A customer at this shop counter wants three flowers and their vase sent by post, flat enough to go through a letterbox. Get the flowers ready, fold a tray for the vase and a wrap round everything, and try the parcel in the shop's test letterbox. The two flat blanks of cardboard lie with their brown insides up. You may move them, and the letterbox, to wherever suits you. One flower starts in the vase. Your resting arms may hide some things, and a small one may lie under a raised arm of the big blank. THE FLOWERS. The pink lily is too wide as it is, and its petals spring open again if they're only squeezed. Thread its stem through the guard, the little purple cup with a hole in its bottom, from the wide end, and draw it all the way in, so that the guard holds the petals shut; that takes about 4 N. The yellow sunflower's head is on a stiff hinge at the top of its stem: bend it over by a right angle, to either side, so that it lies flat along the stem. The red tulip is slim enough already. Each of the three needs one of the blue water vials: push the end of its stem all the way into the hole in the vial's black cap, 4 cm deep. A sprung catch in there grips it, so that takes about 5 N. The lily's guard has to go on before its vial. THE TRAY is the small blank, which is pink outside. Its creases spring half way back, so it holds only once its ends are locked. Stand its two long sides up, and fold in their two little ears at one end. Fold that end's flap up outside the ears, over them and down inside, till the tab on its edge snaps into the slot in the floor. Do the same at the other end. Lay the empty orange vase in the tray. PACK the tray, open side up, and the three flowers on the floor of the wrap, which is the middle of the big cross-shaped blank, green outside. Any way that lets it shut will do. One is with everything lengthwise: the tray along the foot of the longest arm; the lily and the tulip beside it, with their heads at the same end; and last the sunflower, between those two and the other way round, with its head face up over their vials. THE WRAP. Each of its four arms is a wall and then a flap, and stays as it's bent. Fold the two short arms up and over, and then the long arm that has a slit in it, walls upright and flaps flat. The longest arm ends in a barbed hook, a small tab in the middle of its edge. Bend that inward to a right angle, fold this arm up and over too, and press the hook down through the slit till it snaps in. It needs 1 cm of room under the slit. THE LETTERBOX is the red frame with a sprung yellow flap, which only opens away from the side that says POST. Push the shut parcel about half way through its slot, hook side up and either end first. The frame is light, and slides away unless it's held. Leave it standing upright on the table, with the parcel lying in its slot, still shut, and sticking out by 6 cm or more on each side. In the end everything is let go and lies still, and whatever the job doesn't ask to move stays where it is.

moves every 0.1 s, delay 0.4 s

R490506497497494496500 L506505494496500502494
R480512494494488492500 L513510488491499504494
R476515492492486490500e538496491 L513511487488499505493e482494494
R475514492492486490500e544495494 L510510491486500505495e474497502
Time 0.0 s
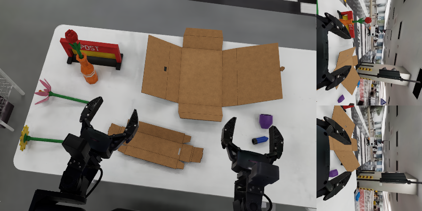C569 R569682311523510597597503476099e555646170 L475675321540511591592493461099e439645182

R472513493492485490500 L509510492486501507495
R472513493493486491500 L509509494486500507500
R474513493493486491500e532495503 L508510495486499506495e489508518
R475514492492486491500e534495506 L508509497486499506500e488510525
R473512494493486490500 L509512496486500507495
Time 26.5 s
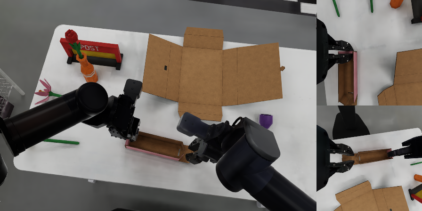C569 R527719292466594506540509591018e591644225 L476728308500600500597500475008e417627270

R508499499498514513500
R510500499498514513500
R510501498497514513500
R510502498497515513500
R510501498498515513500
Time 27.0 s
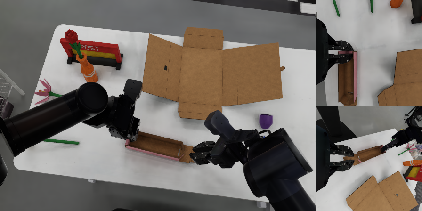C569 R529718292446583513556525579012e590648210 L476728308500600500597500475008e417627270

R510501497498514513500
R511502498497514513495
R510502498497514513495
R510503498497514512491
R510503497496513511495
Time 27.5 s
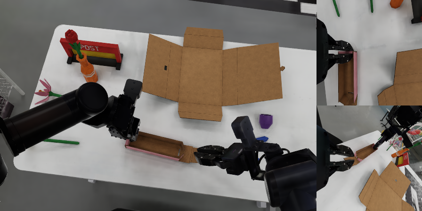C569 R532717291431568525565543563011e585650198 L476728308500600500597500475008e417627270

R510504497490511506500
R510505497484509501500e503501509
R509501502484508499500e505501516
R511501502484507498500
R509502502484508499500
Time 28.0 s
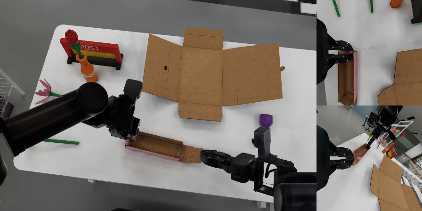C569 R536719289425556536567563540000e578651192 L476728308500600500597500475008e417627270

R508502504485508499500
R507506503484508499500
R507509503483508499500e495501529
R504517504483508499500e508497529
R503525504484509499500
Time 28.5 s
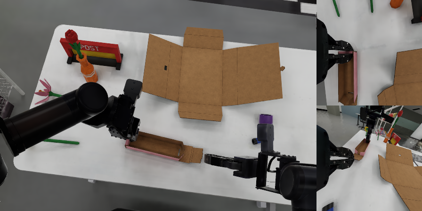C569 R539721289431566528571569513000e577652200 L476728308500600500597500475008e417627270

R500518502490505500500
R492505504497502501500
R490495505
R492490503e505499499
R494489502
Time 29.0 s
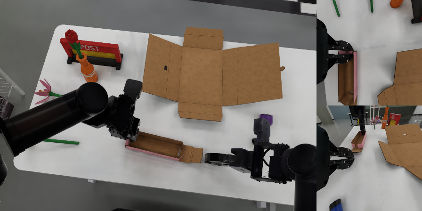C569 R540729289435574516572567482000e576652213 L476728308500600500597500475008e417627270

R494492501
R487498503
R485506504
R485508503e505499502
R487507503e509498502
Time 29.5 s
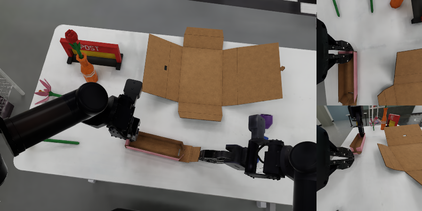C569 R535725291435574517572567482000e575652214 L476728308500600500597500475008e417627270

R491505500
R489500501
R485498504
R482498506e503499504
R489493504500500499514e507498501
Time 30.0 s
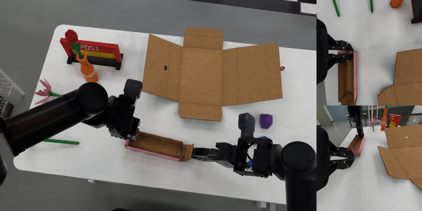C569 R528727293435574517572567482000e575652215 L476728308500600500597500475008e417627270

R499491498499499497508
R502487499499499497508
R500485501
R497491503499501492518e497501500
R494497504497501486517e492501501
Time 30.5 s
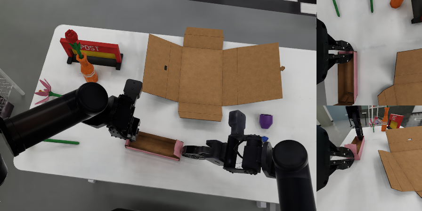C569 R522725294436575516573566482007e574652216 L476728308500600500597500475008e417627270

R487501499495499484515
R485501503496499483508
R488502504496500483500e485500510
R493505503496500482500e493498512
R497509500495499481500
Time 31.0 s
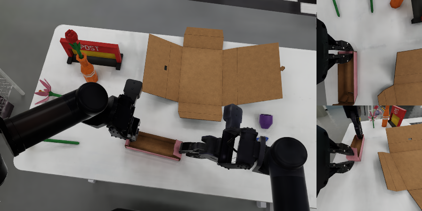C569 R521722294449585513582553478023e570653217 L476728308500600500597500475008e417627270

R495509499495499481500
R496509500496499485500
R498509500497499489500
R500509500497500491500
R500508500498499491500
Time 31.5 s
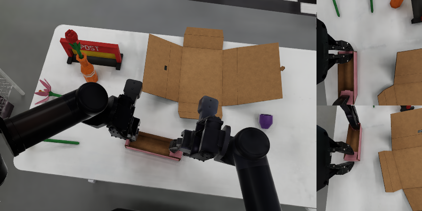C569 R518724295480598505595520475028e561652222 L476728308500600500597500475008e417627270

R501506500499499494500
R502503499499500497493
R503501499500500499493e516498506
R504501499500500500488e520497506
R505501500500499499491
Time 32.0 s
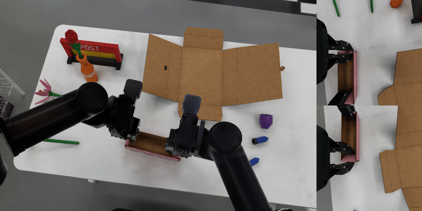C569 R517728296498600500597502475028e559651228 L476728308500600500597500475008e417627270

R504501500500499499488
R503501500500500500491
R502500500500500500485e513497504
R500500500500500500489e512497504
R500500501501499500493
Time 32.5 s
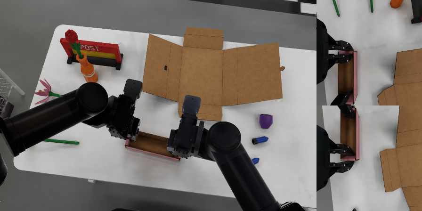C569 R518729295500600500597500475017e564650230 L476728308500600500597500475008e417627270

R500500501501500500493
R500500500500500500493
hold
hold
hold
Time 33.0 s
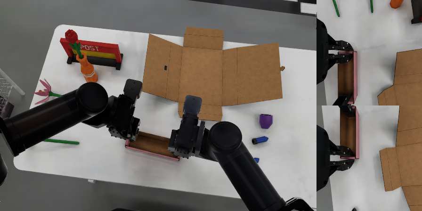C569 R519729295500600500597500475008e567649231 L476728308500600500597500475008e417627270

hold
R499500500500500500517
R499500500500500500517
R500500500500500500514
R501500500500500500506
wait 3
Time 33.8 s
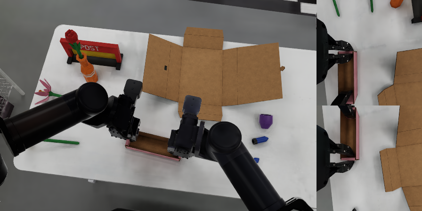C569 R518729295500600500597500475023e567649231 L477728308500600500597500475008e417627270

hold
R501485500
R501470500
R499466502
R515480502505492498500
R531491501510484495500
R531496498509485496500e539486499 L488491500
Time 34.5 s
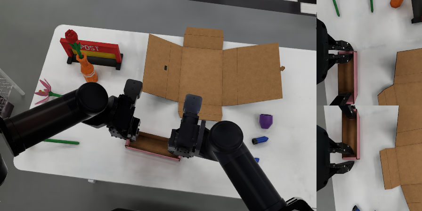C569 R519725295500600499597500475024e569648231 L477728308500600500597500475008e417627270

R526496499507487497500e536484502 L476481499
R521496501506489497500 L475480501
R522496502507487497500 L492485504500508499492
R526496501509485497500 L505489506500516499492
R529495503510484496500 L508489508500518500492
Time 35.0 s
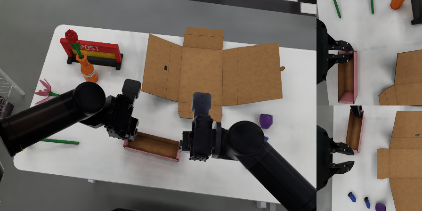C569 R529718295502600510600499492024e587642234 L473726308500600500597500475008e415625270

R527496503509484496500 L507490508500517500492
R524496504509484496500 L507490508500517500492
R524496504509484496500 L507490507500518500492
R521496504509483496500 L507490508500518500492
R520496505509483496500 L507490508500518500492
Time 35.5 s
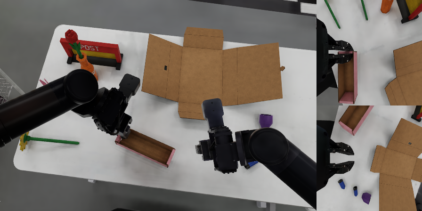C569 R542716297503597526598493517024e601636231 L471719309500600500589500455008e413620272

R517497505509484496500 L507490507501518500492
R516497505509484496500 L508490506501518500492
R513498505508484497500 L508490505500518500492
R512498506509484496500 L508489506500519500492
R510499506509484496500 L507489506500519500492e508474515
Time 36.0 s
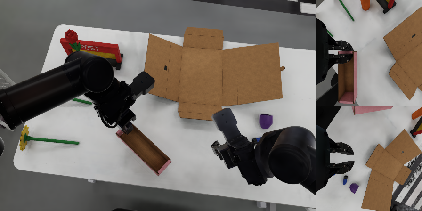C569 R553714301499591542588481543024e613627227 L474715313500600500570500428008e419615279

R507500505508484497500 L507490506500519500492e508472515
R505501506508484497500 L505490508501519501492
R504501506509484496500 L505490506500518501492
R502502506509484496500 L506490505500518501492
R501503506508484496500 L506491506501519501492
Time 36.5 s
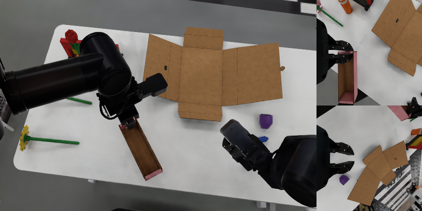C569 R560713305490583556571467562024e621619223 L479710316501600499542499409008e423607285

R498504507508484496500 L506491505500519500492
R497504508509485496500 L505491505500518500492
R493505508509485496500 L504491506500518501492
R490505507508484496500 L505491505500519501492
R486505507508485497500 L502495504500511501492
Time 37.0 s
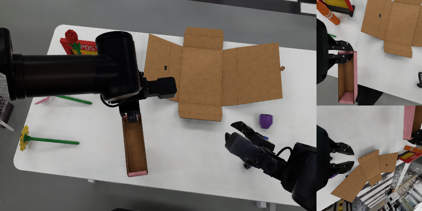C569 R560712310476573564548452573024e624615221 L482706319500600500510500400008e427596289

R488504507507487497500 L499498501
R490504504505490498500
R492503504504493499500
R492503503503495499500
R492502503502495499500
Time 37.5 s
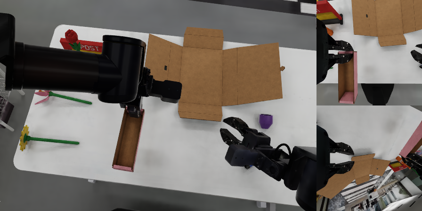C569 R555713314462564567523437574024e623616223 L485702322500600500483500401008e429588291

R492502503503495499500
R493502503503495498500e496506500
R492502501502495499500
R494501501502497500500
R498502501
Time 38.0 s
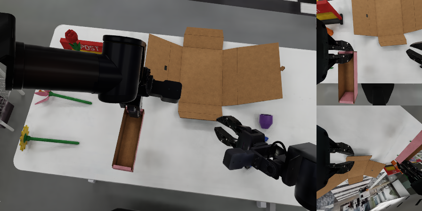C569 R550714316455561566513432572024e621617226 L485702322500600500483500401008e429588291

hold
hold
hold
hold
hold
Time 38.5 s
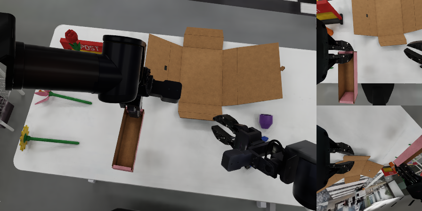C569 R548715317452559565508429570024e619620227 L485702322500600499483499401008e429588291

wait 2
R500511502
R500521504
R502522513
R505516523
R506512530
R507511532
R505505521500501500494
R505498511500501499494
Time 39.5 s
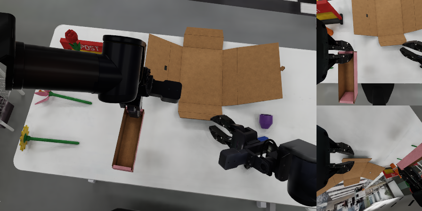C569 R547722320452559565508429570024e615623229 L485702322499600499483499401008e429588291

R503495506500500500487
R501494505500500500490
R502495505500501500484
R502495506501501500488
R493496492497500501494
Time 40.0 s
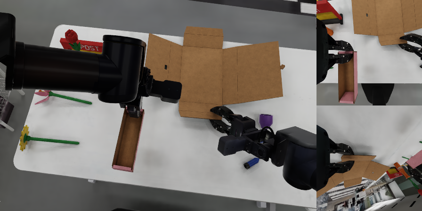C569 R548725329452560564507430571017e609626235 L485702322499600499483499401008e429588291

R485496478493501501500
R487496482495500501500
R484497480494500502500
R484498474492501501498
R486497480495500501498e504501490
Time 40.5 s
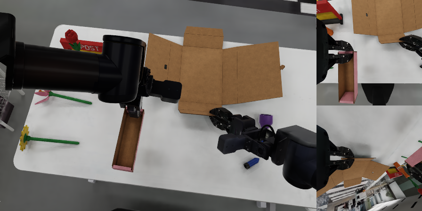C569 R547724328453562563508432573003e610626235 L485702322499600499483499401008e429588291

R485497479494500501498e503502490
R484498475492501501498
R486497481495500502498
R486498480495500502498
R485499474492501501498
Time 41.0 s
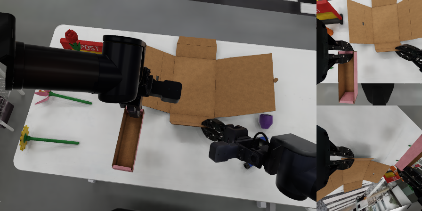C569 R540723317452567556509440580003e614624231 L485702322499600499483499401008e429588291

R485498479494500501498
R485498478494500501498
R484499472492501501498
R486499478494500502498
R486499478493499501498
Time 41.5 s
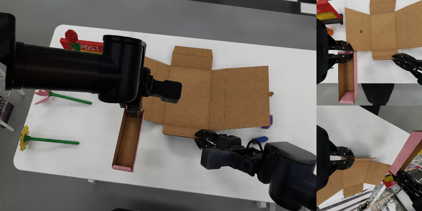C569 R533722306451572549512450586003e615624228 L485702322499600499483499401008e429588291

R484499473491500501498
R486499478494500501498
R485499477494500501498
R482499471492500501498
R485499477494500502498
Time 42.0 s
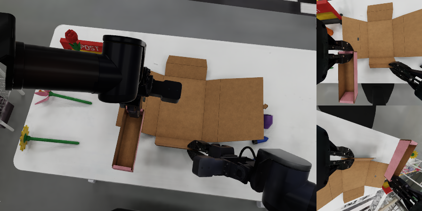C569 R526721296451577541513460591003e615625227 L485702322499600499483499401008e429588291

R485499477493500502498e496507494
R483499472491501501498
R485499477494500501498
R485499477494500501498
R483499472492500501498
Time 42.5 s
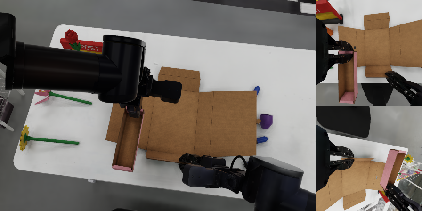C569 R519721284450580533514471595004e614627226 L485702322499600499483499401008e429588291

R485499477493500502498
R486499477493500502498
R483499473492501501498
R486499478494500501498
R488499480494500501498
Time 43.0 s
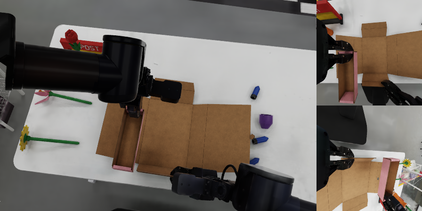C569 R512720273448582524515481597004e612630224 L485702322499600499483499401008e429588291

R487499478493500501498
R487498479494500501498
R492499486496500500498
R497499494498500500522
R499499498499500501522
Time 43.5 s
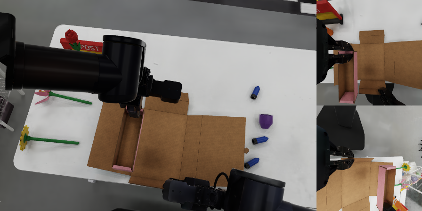C569 R505720263447584516517492598004e609632224 L485702322499600499483499401008e429588291

R500499499500500500517
R501500500500500500507
hold
hold
hold
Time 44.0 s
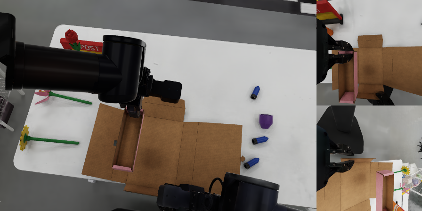C569 R502719258447584512516496599020e607634223 L485702322499600499483499401008e429588291

hold
R512481497
R524463494
R525454487
R521455480
R510473485e514487485
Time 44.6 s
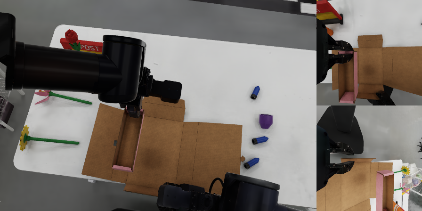C569 R503718258447584511516497599024e609633223 L485702322499600499483499401008e429588291

R502491495e503498492
hold
hold
hold
hold
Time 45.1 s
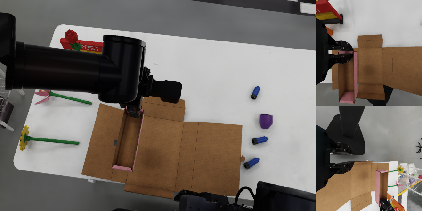C569 R513702252447584512516497599024e619623217 L485702322499600499483499401008e430588292

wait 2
L513508498
L526515496
L532519492
L530519494
L530519494
L530518494
L530518494e525525493
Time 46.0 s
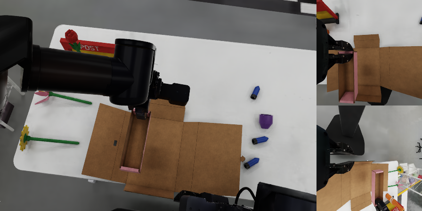C569 R513702251447584512516497599024e619623216 L493706321499600500483500402008e437593292

L529518495e524525491
L527518492499498499492
L519512495
L511512498
L507514499
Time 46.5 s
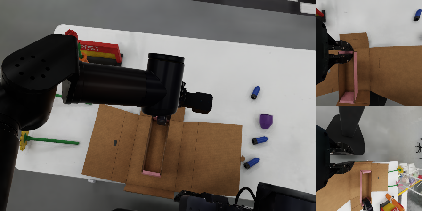C569 R513702251447584512516497599024e619623216 L509715318499600500483500402008e451602290

L505514498
L503512498
L503510499e502513494
L502509499e501513494
L502509496
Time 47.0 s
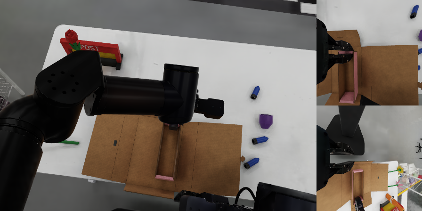C569 R513702251447584512516497599024e619623216 L515721317500600500484500401008e458608287

L501508499
L500508499
L499506499
L499503499500500500516
L500501500500500500516e497505498
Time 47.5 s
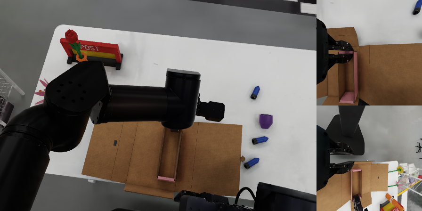C569 R513702251447584512516497599024e619623216 L516725317500600500484500401008e460612285

L500501500500500500513e498505498
L500502497499500500506
L499501498
hold
hold
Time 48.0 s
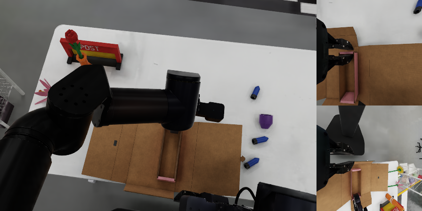C569 R513702251447584512516497599024e619623216 L516727317500600500484500401019e461614284

hold
hold
hold
hold
hold
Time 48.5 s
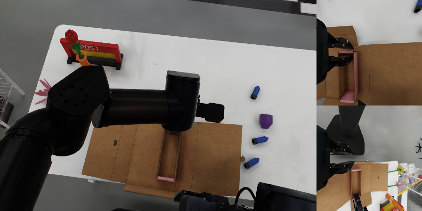C569 R513702251447584512516497599024e620623216 L516727317500600500483500401023e460614284

R515499501500497497500 L500486500
R530499502500494495500 L500471500
R537499504502494494500 L503462503
R526500502501496495500 L503473503
R525500502500495496500 L499487501499499495500e479499503
R531500505501494495500 L494494499496498491500e467505501
R539502507501494493500 L492495498494497489500
